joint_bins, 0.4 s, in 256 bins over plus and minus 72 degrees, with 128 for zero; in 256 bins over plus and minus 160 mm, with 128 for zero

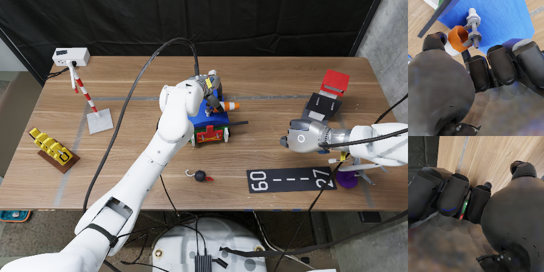R joints -87 -80 23 -124 -77 40 0, 447 -263 164, 70 -31 -64, -41 -91 0, 41, tips -84 -138 224, -81 -189 225, -38 -138 130, -17 -140 127, 0 -150 119. L joints 32 11 36 -107 69 28 -58, 576 -27 173, -8 -18 -98, 99 9 -9, 31, tips -56 151 219, -58 194 220, -22 148 125, -2 150 121, 15 159 110. Camera 22 35 869, 53 -1 -85, -2 -100 0

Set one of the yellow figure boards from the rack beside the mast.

128 128 128 128 128 128 128 108 128 128 128 128 128 128 128 128 128 128 128 128 128 128 128 128 128 128 128 128 128 128 146 124 121 129 125 135 129 128 128 128 128 128 128 128 128 128
